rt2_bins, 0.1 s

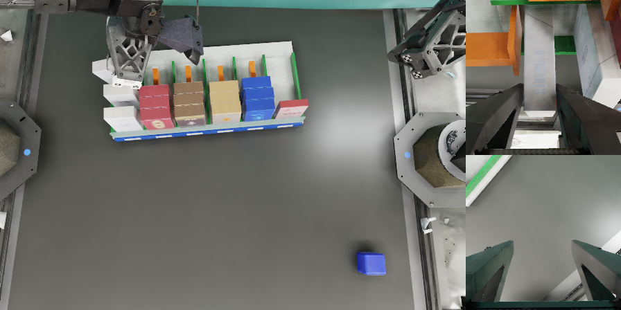R 154 -295 215, 29 33 -90, 75 -67 0, 43. L 158 201 108, -6 46 -89, -99 -11 1, 19. Camera -137 -3 677, 21 -3 -98, 1 -100 4

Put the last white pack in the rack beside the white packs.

0 128 128 128 128 128 128 61 129 123 126 140 129 128 221
